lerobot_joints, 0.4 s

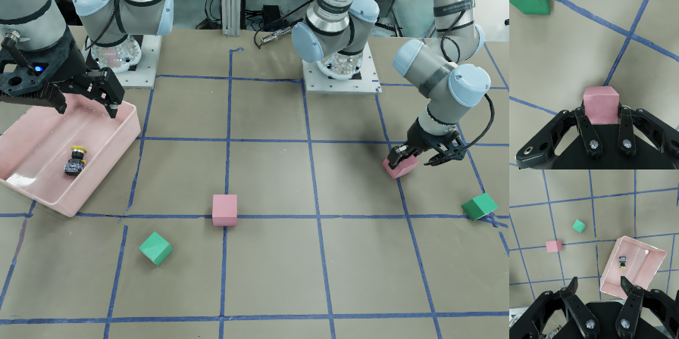R joints 90 -91 91 -89 -90 4, 482 -242 323, -4 1 -100, -8 -100 0, 87. L joints -56 -96 -134 -39 90 10, 400 482 35, 0 0 -100, 41 -91 0, 58. Camera 865 17 797, -49 6 -87, 2 100 6
{"right_j1.pos": 89.7, "right_j2.pos": -90.9, "right_j3.pos": 91.3, "right_j4.pos": -89.2, "right_j5.pos": -89.9, "right_j6.pos": 4.1, "right_grip.pos": 99, "left_j1.pos": -56.1, "left_j2.pos": -95.7, "left_j3.pos": -134.2, "left_j4.pos": -39.4, "left_j5.pos": 89.7, "left_j6.pos": 9.9, "left_grip.pos": 67}

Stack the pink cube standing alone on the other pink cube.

{"right_j1.pos": 89.7, "right_j2.pos": -90.9, "right_j3.pos": 91.3, "right_j4.pos": -89.2, "right_j5.pos": -89.9, "right_j6.pos": 4.1, "right_grip.pos": 100, "left_j1.pos": -56.7, "left_j2.pos": -89.2, "left_j3.pos": -130.7, "left_j4.pos": -49.6, "left_j5.pos": 89.5, "left_j6.pos": 13.0, "left_grip.pos": 21}
